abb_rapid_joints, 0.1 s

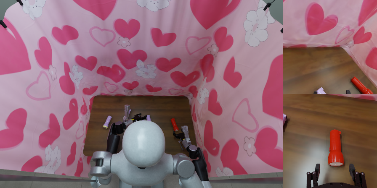R joints -59 30 26 -132 31 25 10, 296 -316 75, 76 19 -62, 24 -97 0, 66. L joints 4 5 12 -113 -29 52 -16, 422 -5 131, 58 -72 -39, -49 -69 54, 65. Camera -90 7 1364, 51 0 -86, 1 -100 0
T_ROB_R: MoveAbsJ [-59.1,29.8,26.1,-131.6,31.2,25.1,10.3], vmax, fine, tool0;
T_ROB_R: g_MoveTo 65.5;
T_ROB_L: MoveAbsJ [4.2,5.0,12.4,-112.5,-29.4,52.4,-16.1], vmax, fine, tool0;
T_ROB_L: g_MoveTo 64.9;

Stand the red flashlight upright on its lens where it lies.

T_ROB_R: MoveAbsJ [-60.0,29.6,26.5,-131.2,31.1,24.5,10.9], vmax, fine, tool0;
T_ROB_R: g_MoveTo 64.6;
T_ROB_L: MoveAbsJ [3.9,5.1,13.3,-111.8,-29.9,51.6,-16.2], vmax, fine, tool0;
T_ROB_L: g_MoveTo 64.3;
